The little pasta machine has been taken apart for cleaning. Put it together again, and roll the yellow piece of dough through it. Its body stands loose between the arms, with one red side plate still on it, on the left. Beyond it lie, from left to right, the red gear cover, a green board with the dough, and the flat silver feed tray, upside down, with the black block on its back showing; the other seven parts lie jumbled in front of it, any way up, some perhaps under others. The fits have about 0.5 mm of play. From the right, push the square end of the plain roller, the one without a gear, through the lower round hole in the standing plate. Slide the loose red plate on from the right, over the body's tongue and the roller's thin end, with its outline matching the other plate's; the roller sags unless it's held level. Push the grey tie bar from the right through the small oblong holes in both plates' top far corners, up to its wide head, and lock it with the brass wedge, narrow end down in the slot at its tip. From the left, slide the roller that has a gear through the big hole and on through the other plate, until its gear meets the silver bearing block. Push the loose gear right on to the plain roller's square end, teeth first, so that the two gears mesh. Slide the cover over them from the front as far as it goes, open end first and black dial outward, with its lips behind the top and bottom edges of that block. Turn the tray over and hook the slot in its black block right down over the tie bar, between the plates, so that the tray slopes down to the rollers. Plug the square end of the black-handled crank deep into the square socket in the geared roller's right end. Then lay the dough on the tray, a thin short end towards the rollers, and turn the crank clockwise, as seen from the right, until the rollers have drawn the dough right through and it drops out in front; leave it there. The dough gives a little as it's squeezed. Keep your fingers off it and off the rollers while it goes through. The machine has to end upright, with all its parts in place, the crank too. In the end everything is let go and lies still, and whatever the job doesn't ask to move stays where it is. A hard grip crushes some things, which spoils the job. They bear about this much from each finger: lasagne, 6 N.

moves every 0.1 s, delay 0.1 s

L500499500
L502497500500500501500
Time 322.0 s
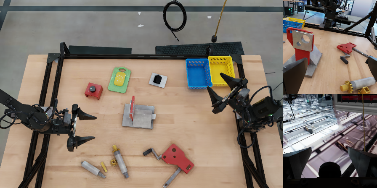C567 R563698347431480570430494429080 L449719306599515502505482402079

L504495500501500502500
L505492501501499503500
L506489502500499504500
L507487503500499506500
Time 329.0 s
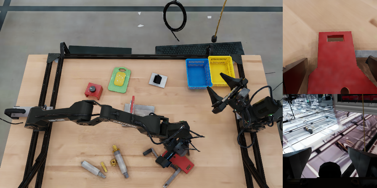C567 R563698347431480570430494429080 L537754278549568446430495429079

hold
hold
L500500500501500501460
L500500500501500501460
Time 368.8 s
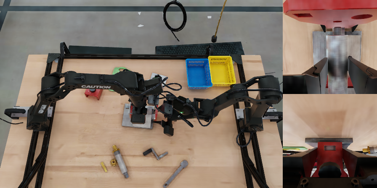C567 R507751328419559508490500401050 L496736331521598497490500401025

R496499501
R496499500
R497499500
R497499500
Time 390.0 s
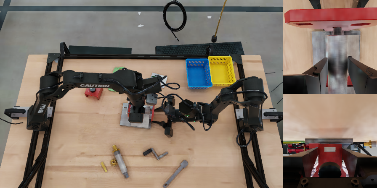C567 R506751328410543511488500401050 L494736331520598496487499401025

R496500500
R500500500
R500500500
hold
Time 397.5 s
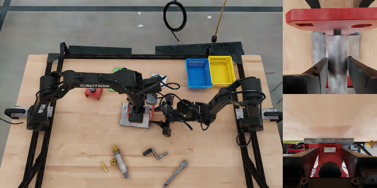C567 R504751329410543511488500401050 L494736331520598496487499401025

hold
L499501500
L499501499
R499499500500500498490 L498502500
R499500500500500496490 L498502500
R499499500500500495490 L498501499
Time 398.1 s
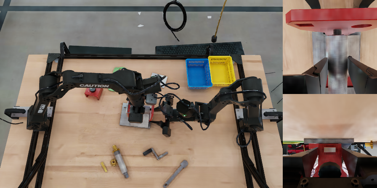C567 R504751329411544511488500401050 L494736331520598497488499401025

R499499501500500494490
R499500500499500496490
hold
hold
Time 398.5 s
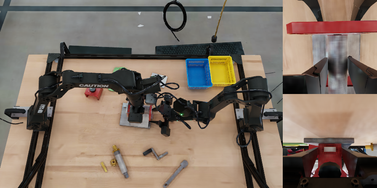C567 R503751329414549511488501401050 L494736331520598497488499401025

hold
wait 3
R500500500500500500514 L500501500500500500514
R500500500500500500514 L500500500500500500514
R500500500500500500512 L500500500500500500512
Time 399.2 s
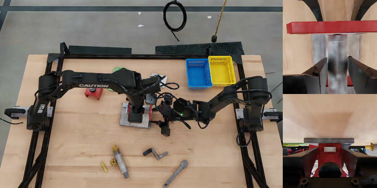C567 R503751329414550511488501401055 L494736331520598497488499401030

hold
hold
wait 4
R508491499 L498489501
R517482498 L495479501
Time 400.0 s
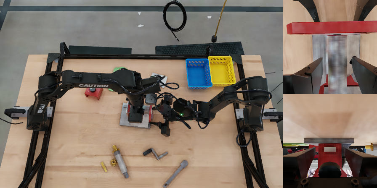C567 R504751329414549511488501401062 L494735331520598497488499401037

R517475498 L494473501
R513471498 L494473501
R506481500 L496484500
R503494500 L499494500
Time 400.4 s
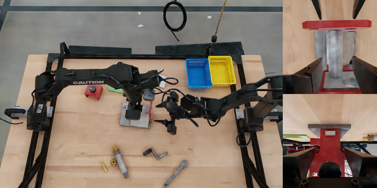C567 R509741328414549511488501401062 L492726332521598497488499401037

hold
hold
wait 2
L502498497501500498500
L508491488501500492500
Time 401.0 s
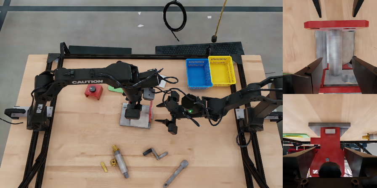C567 R509740328414550511488501401062 L492725331521598497487499401037

L513482478501500485500
L514477472500500481500
L512477474500499482500
L507483482499499488500
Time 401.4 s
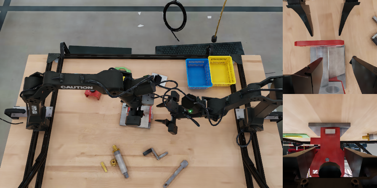C567 R510740328414550511488501401062 L497718323540592497487503401037

L502492493500500495500
hold
hold
hold
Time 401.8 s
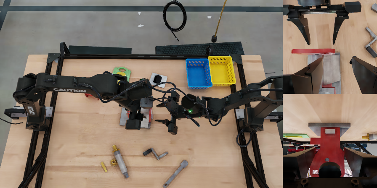C567 R510740328414550511488501401062 L498715320547588498488504401037

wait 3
L501501498500500499500
L502504495499499496500
L504507490498499493500
L504509485498500491500
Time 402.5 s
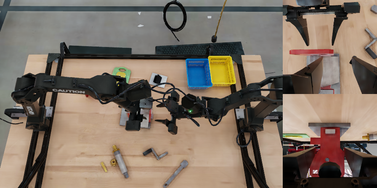C567 R510740328414550511488501401062 L498716318550587497489504401037

L503510483498500489500
L501510481497500488500
L499509481497500488500
L497507483497501489500
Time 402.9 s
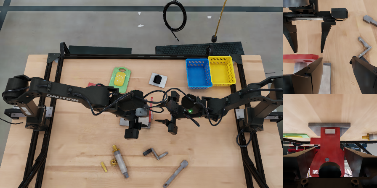C567 R510740328414550511488501401062 L499720312563578495489502401037

L496506487498501492500
L497503493498500495500
L498501497
hold
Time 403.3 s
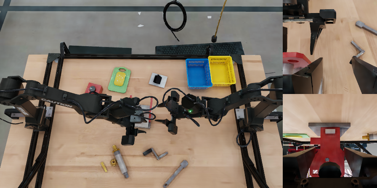C567 R510740328414550511488501401062 L498722307570571492489501401037

hold
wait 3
R501502493501497499500
R506505476502489495500
R514510453504479490500
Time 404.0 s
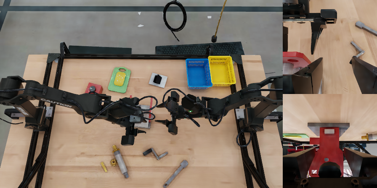C567 R510741326414550508491501400062 L498722307570571492489500401037

R526514436505471487500
R537516428505465485500
R548515428505462485500
R554512434505463486500
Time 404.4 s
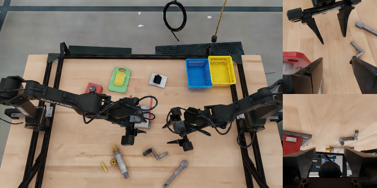C567 R522746301427565478533505406062 L498722307570571492489500401037

R554510446504467488500
R546507461503473491500
R530503478502483495500
R513501492500493498500
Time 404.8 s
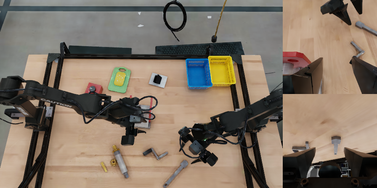C567 R541749282452576456569502428062 L498722307570571492489500401037

R503500498
hold
hold
hold
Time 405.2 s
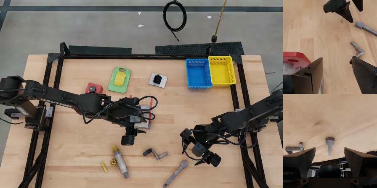C567 R543749281455577454572501430062 L498722307570571492489500401037

hold
R496504497
R489514490
R485523485
R488520487
R495511495
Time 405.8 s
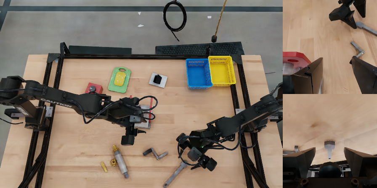C567 R539755277455576454572501431062 L498722307570571492489500401037

R499503499
hold
hold
hold
L499497502500500500463
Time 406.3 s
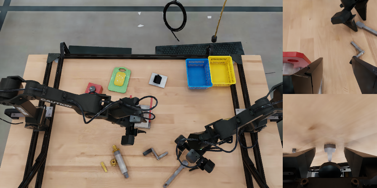C567 R538756276455576454572501431062 L498722307570571492489500401037

L496494505500500500463
L497495504500500500476
L499498501
hold
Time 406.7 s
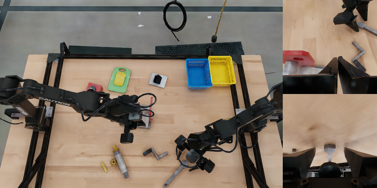C567 R538756276455577454572501431062 L497720309570571493490500401000

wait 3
L498498508500500499500
L489496527499501496500
L477494547498501492500
L466492557498501488500
